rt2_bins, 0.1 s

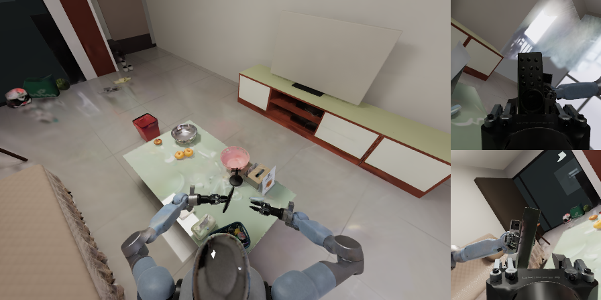R 496 -166 261, 29 96 3, 82 -23 -52, 55. L 525 -20 273, 5 -100 0, -78 -4 62, 43. Camera -74 -6 1340, 69 1 -72, 2 -100 1

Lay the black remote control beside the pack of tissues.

0 141 121 116 100 122 138 125 127 146 115 155 128 132 255
